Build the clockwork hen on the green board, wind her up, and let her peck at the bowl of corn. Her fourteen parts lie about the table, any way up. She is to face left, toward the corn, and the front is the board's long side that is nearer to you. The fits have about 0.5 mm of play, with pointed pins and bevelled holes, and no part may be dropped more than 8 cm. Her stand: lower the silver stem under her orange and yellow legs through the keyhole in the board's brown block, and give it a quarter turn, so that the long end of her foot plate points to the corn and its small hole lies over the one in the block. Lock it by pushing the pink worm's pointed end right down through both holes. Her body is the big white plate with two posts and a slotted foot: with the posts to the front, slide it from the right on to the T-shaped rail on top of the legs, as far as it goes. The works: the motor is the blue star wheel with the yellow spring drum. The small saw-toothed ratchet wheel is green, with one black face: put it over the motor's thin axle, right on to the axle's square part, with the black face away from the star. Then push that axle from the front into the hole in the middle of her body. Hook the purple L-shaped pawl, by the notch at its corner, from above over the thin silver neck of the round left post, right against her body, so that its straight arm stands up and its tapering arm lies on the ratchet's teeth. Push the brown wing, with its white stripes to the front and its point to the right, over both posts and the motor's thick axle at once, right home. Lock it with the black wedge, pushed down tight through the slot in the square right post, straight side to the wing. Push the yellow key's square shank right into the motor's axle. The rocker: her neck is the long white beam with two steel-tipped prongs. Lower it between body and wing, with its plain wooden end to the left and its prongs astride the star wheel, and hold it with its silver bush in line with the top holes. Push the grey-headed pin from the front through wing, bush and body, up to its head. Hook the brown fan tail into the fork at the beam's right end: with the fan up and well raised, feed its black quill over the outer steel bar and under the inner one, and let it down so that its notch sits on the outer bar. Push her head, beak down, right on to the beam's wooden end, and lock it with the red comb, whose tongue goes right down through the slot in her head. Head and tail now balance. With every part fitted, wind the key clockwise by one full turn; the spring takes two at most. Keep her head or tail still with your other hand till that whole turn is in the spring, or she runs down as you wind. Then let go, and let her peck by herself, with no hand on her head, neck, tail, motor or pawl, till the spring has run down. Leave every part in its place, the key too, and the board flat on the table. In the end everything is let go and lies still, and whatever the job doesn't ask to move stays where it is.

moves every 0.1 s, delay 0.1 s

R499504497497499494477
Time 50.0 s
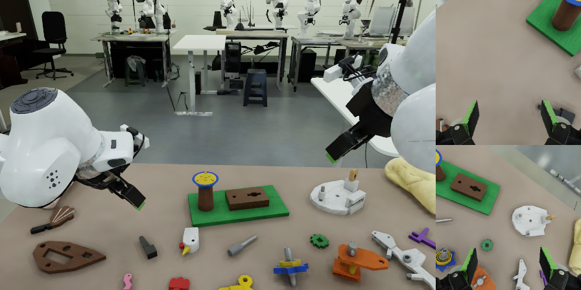C527 R564573387489579560582474550087e610511239 L447613400519586547581513442087e399502279

R498509494493498489477
R496515490487497480479
R496520489483496474489
R495525487479495472500
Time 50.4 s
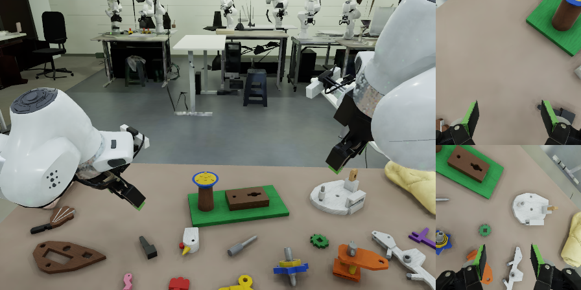C527 R563579383504588548573464558064e606509244 L447613400519586547581513442087e399502279

R495526487478494474500
R496528487475494475500
R494529486474494476500
R493531487473495479500
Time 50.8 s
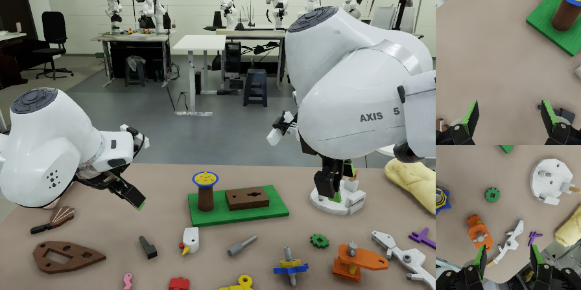C527 R562592376537591518551464578064e598504265 L447613400519586547581513442087e399502279

R494531488473495481500
R495531488474495483500
R494530489474496485500
R495523492480498489500
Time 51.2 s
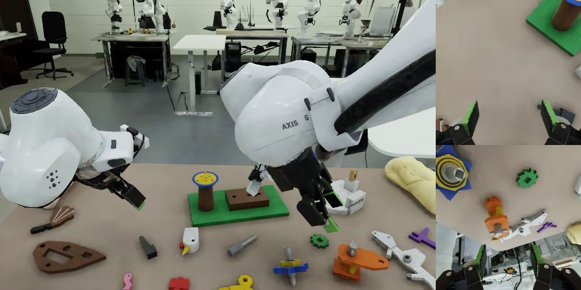C527 R560606369560579487537487592064e591507295 L447613400519586547581513442087e399502279

R496515496486499493500
R498504498495499497500
hold
R500498501
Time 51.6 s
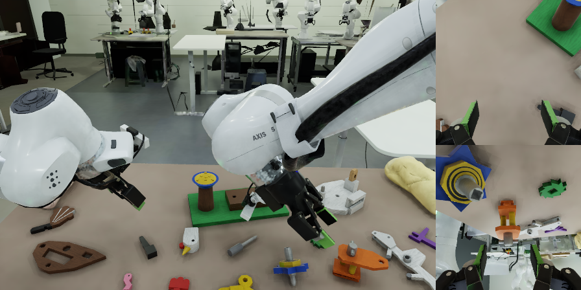C527 R558612367567570475535499594064e587513310 L447613400519586547581513442087e399502279

hold
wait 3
R507508497
R514516495499500501500
R521523492
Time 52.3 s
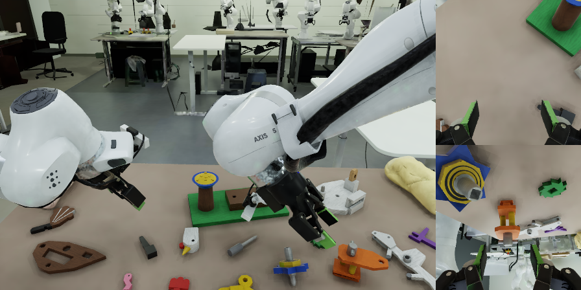C527 R560614366567570475535500594064e587513309 L447613400519586547581513442087e399502279

R523524491
R518519491
R514515494
R509508497
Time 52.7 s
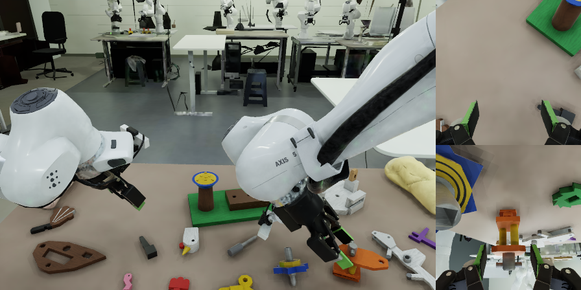C527 R568623363566571475535501594064e589511307 L447613400519586547581513442087e399502279

R507506498
R503503499
hold
R500499500500500500460
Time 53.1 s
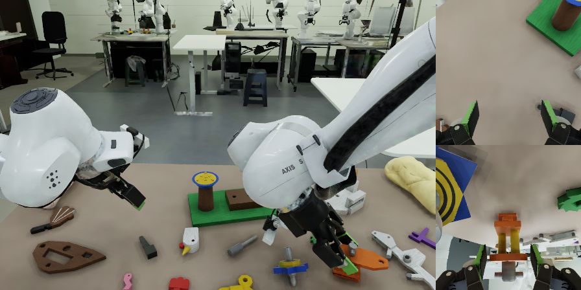C527 R570626362566571475535501594064e590511306 L447613400519586547581513442087e399502279

R500499500500500500460
R500499500500500500460
R500499500500500500460
R500499500500500500460
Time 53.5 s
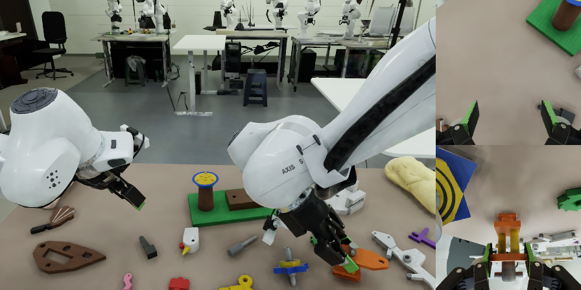C527 R570625362566571475535500594047e590511306 L447613400519586547581513442087e399502279

R500499500500500500460
R500499500499500500460
hold
hold
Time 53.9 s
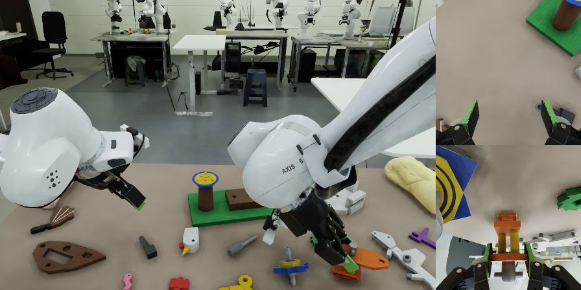C527 R570625362566571475535501594047e590511306 L447613400519586547581513442087e399502279

hold
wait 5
R500488500
R500475500
R500467500
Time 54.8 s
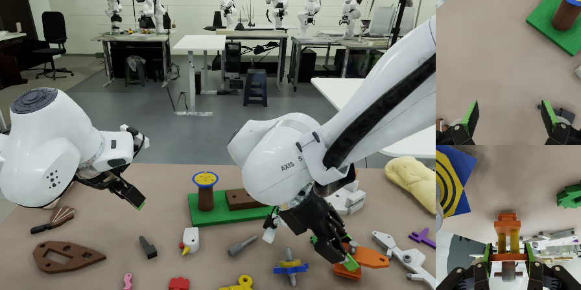C527 R570623363566570474535501594047e590511306 L447613400519586547581513442087e399502279

R500470499
R501486499
R501497499
R501502499
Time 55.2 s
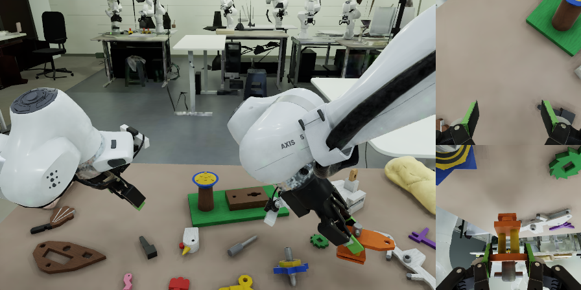C527 R570613362566570474535501594047e591508301 L447613400519586547581513442087e399502279

hold
hold
hold
R492495502502501506490 L503490497497499496483
R483490503503501512490 L506481495495497492483
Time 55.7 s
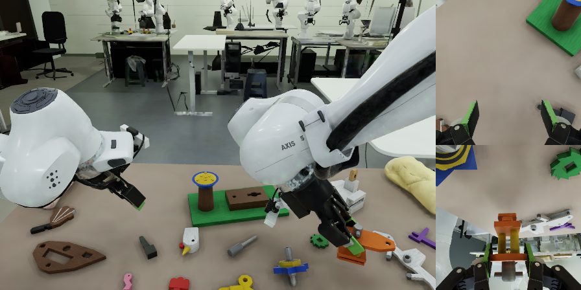C527 R570613363565571474535501594047e591508299 L447613400520586547581512443086e398502278

R470479504505502521490 L512462489489495485486
R461475504506503527490 L514452486485493480495
R456474506506504532490 L518445484481493477500
R457476505506504533490 L518447484479492478500
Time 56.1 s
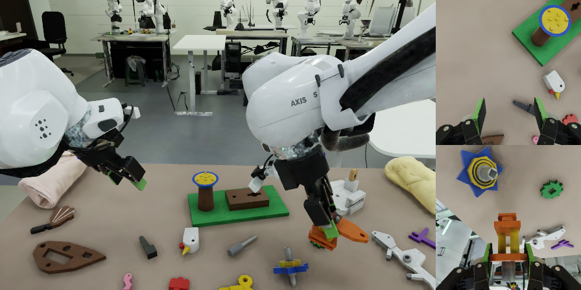C527 R555604365537590479538506592047e594505288 L452597395536587535586483452070e389503271

R455479506507503533490 L520452483477492479500
R454480505507503533490 L520453484476492480500
R453481505507504533490 L519457484475493482500
R454482506507504533490 L519459484474493483500
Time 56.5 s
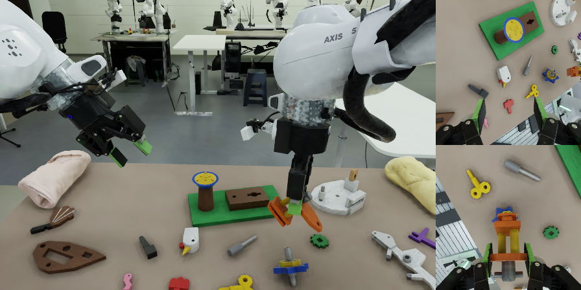C527 R535594369489599488538515591047e597503274 L460577388559580512580445476070e384504270

R455485506508503532490 L520468487476495486500
R455486505508503531490 L519475488478496488500
R459489505507504529490 L518494493488498493500
R463490505506503527490 L517507497497500498500
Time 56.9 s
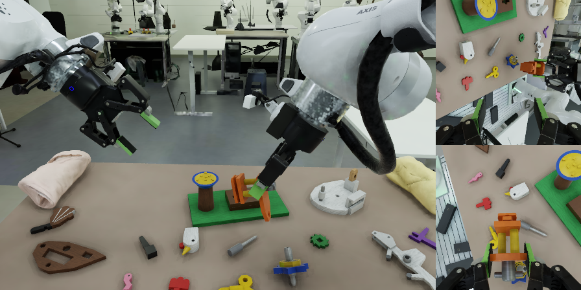C527 R516587372445584500534522592047e600503267 L467565382573568492569427503070e384504275

R467491505506503524490 L511509499
R468492506506503523490 L504502500
R469495505506503521490 L498497501
R471496505505502520490
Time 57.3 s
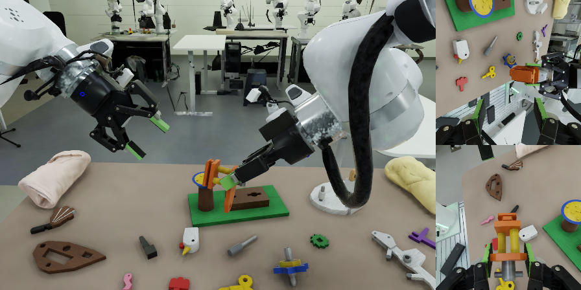C527 R502583374420559509529525592047e602503269 L471567382573568491568427504070e385503276

R472495505505502520490
R473494506505503521490
R471496507506503521490
R470497506506503522490
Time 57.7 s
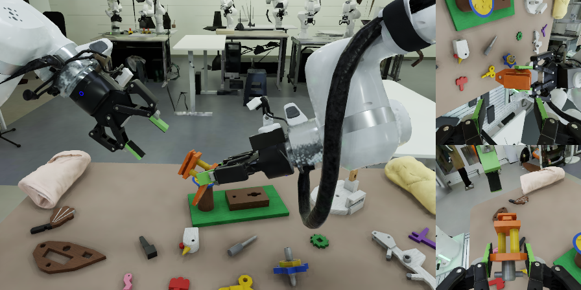C527 R490581376407533515525527593047e600503275 L471567382573568491568427504070e385503276

R475497506505503518490
R482499505504503514490
R491497502502501506490
R496499500
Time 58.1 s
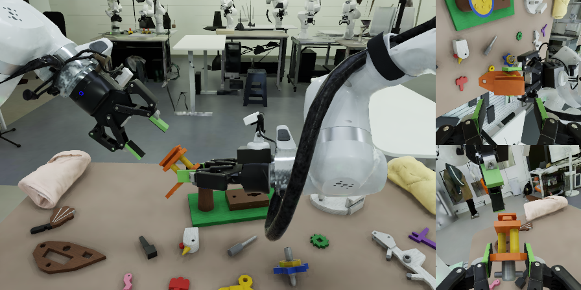C527 R481580378403509520522527594047e596504284 L471567382573568491568427504070e385503276

hold
hold
hold
hold
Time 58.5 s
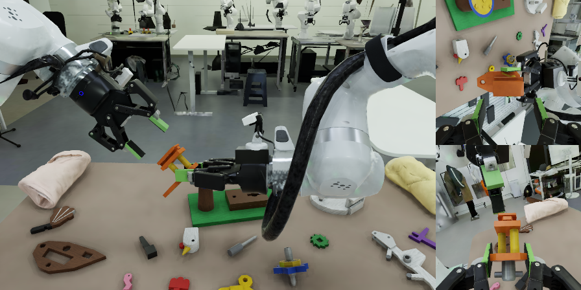C527 R481580378402509520522527594047e596504284 L471567382573568491568427504070e385503276

L508509501500500499500
L516517501500500498500
L519520502
L516516502500499499500
L512510501
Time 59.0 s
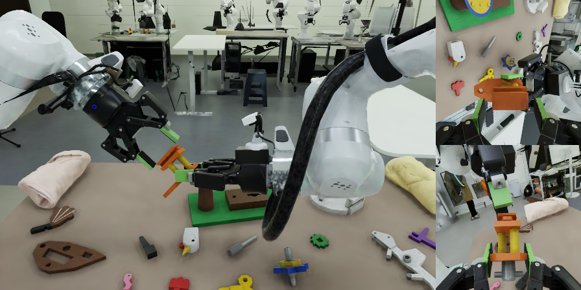C527 R481580378402509520522527594047e596504284 L476573381574566491567426505070e387503279

L512511500
L509507501
L503502502
L499499501501500499460
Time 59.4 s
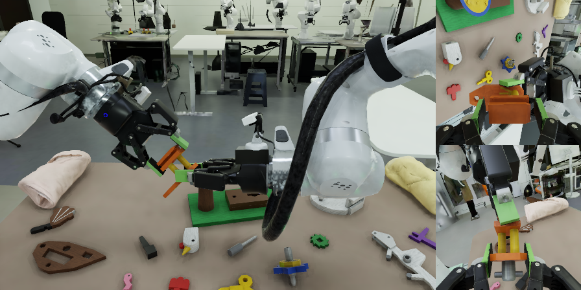C527 R481580378402509520522526594047e596504284 L480576381575566491567426505070e389503280

L500500501501501499460
L500501500500500500460
L500501501500500500460
L500500501500500500460
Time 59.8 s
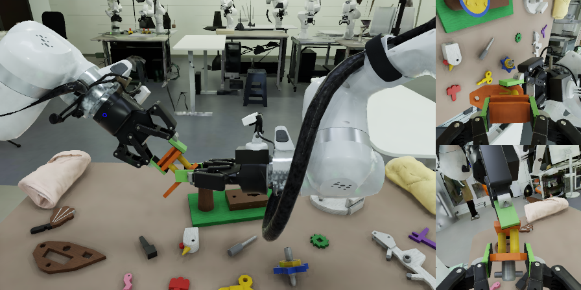C527 R481580378402509520522527594047e596504284 L480576381575566491566425504053e389503280

L500500501500500500460
L500500501500500500460
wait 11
R501500500
R501500500500500500514
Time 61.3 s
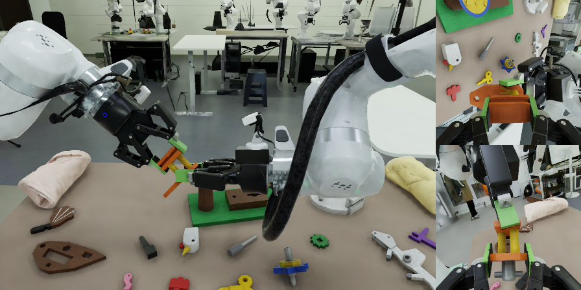C527 R481580378402509520522527594047e596504284 L480576381575566491566425504053e389503280

R501500500500500500508
R500500500500500500508
L501500498
L502499497
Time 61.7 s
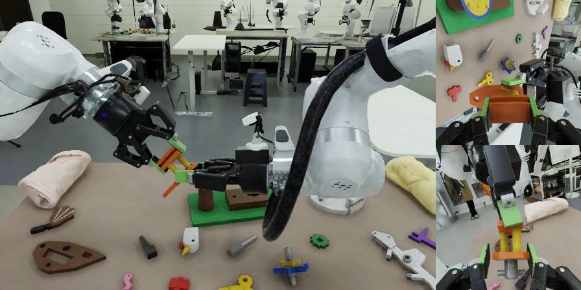C527 R481580378402509520522526594055e596504284 L480576382575566492566425505053e389503281

L501499498
hold
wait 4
R509499499
R518499497
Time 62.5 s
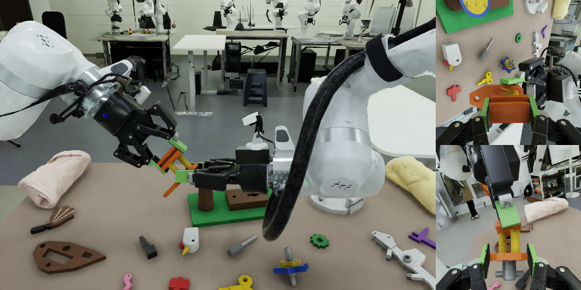C527 R481580378403509520522526594055e596504283 L480576382575566491566425504053e389503280

R532497495498500499516
R538495495496501498516
R549493506487504494513 L507501506505504502490
R556494514479507490500 L513501512509507504490
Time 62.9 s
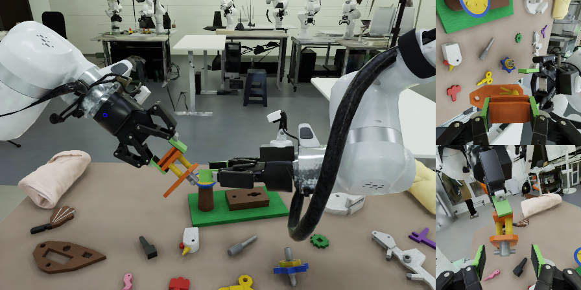C527 R495579378403513522525532591069e601503276 L480576382575566491566425503053e390503281

R561496521477509487500 L526505524516513508490
R559499519477510487500 L533509531521518510490
R559506519477512487500 L538512536522521512490
R559507520477513488500 L537514536522522512490
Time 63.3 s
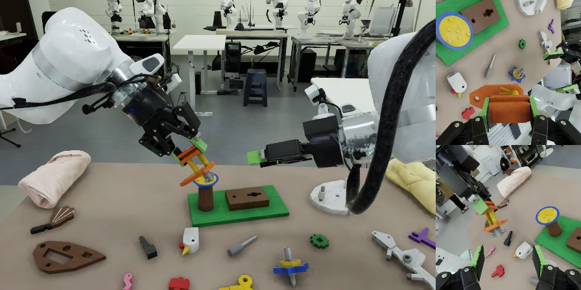C527 R520578386412537528545554571070e606503266 L491579391565576494571436469053e399503290

R558509521478514488500 L536516537521524512490
R558512521479515488500 L536518536520525512490
R557516520481517489500 L537522536518525513490
R556519520481518489500 L537524536517525514490
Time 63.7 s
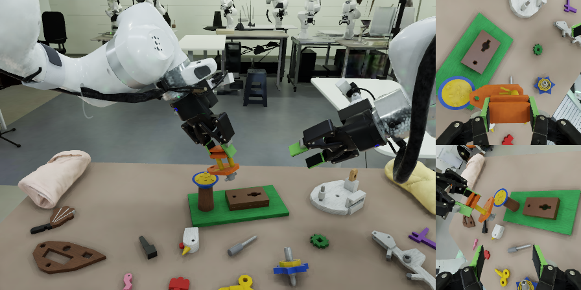C527 R545582395427560531568562539070e606503265 L506586405550587499560464428053e416507304

R553521519484517490500 L537528536515527514490
R549521519486516490500 L537529536514527514490
R535517513490512493500 L532529531511523512490
R523512510493509495500 L526527525509519510490
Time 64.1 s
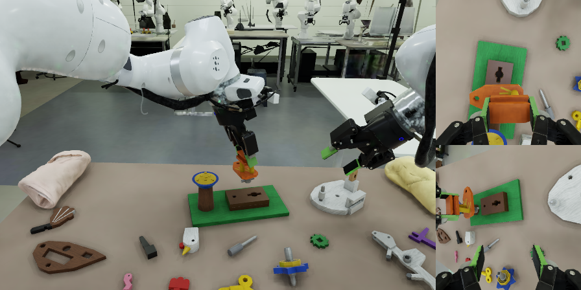C527 R568591403444577532582557506070e604503270 L522598419532595503531492405053e433519318

R508504504497504498500 L513523514504510506490
R503502501 L504520506501503502490
L499510501
L500502500
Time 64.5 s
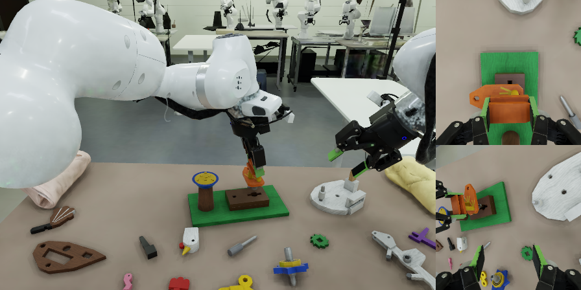C527 R571593405449580532584555499070e604503272 L527608424525597504519499402053e441528325

hold
hold
hold
hold
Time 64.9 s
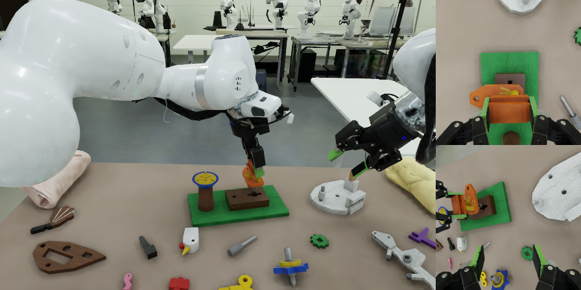C527 R571593405448580532584555499070e604503272 L527608424526597504518500402053e441528325

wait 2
L500506500
L500511499
L501513499
L501510500
L500507500
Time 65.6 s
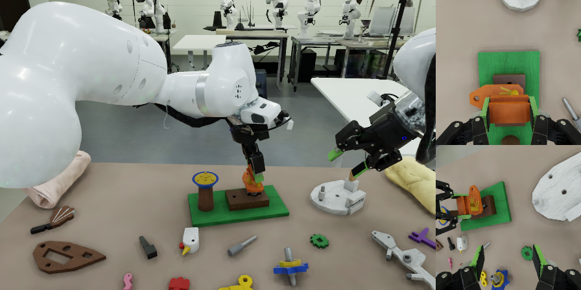C527 R571593405448580532584555499070e604503272 L527612423526597504518500402053e441528325

L500507500
L500505500
L500503500
hold
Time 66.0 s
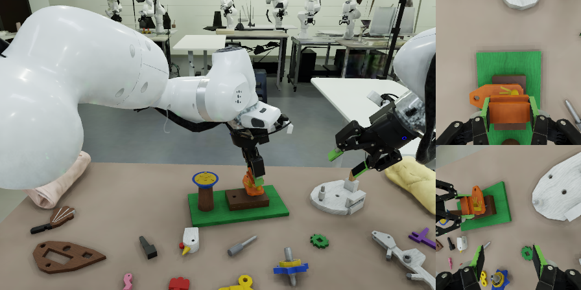C527 R571593405448580532584555499070e604503272 L527614423526597505518500402053e441528325

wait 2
L500503500
L499507500
L500509500
L500510500
L500505500
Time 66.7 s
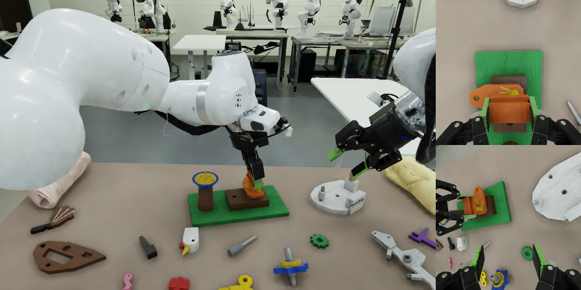C527 R571593405448580532584555499070e604503272 L527616423526597504518500402053e442529325

L500502500
hold
hold
L499500501500494501490
L499500501500488502490
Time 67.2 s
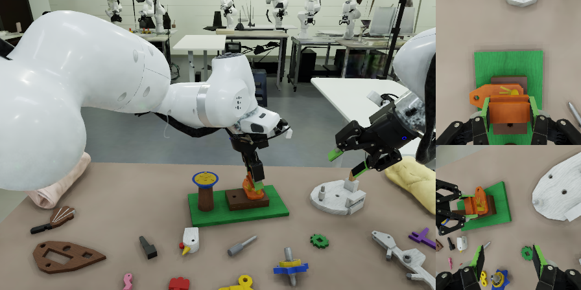C527 R571593405448580532584555499070e604503272 L527617423526597505520499402053e442529325

L499500500501481502490
L499500500501476501490
L498500500501474501490
L499500500500474501490
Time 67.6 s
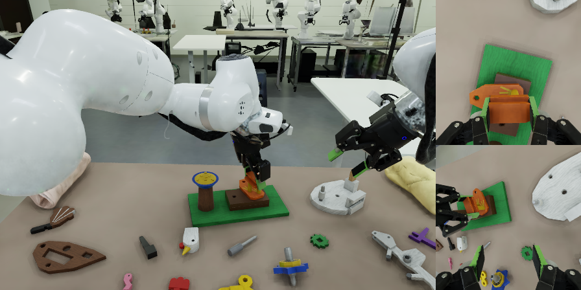C527 R571593405448580532584555499070e604503272 L527617424523597512548499412053e443528323

L499500500500474501490
L498500500500474501490
L499500500500474501490
L499500499500474501490
